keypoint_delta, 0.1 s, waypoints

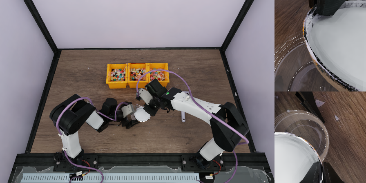R 41 860 426, -40 89 23, 51 1 86, 4. L -8 919 414, 88 42 24, 27 -1 -96, 82. Camera 945, -1 85 52, 100 1 0

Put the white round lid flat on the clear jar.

R484500520499496508493496500 L500500499497500513501500491
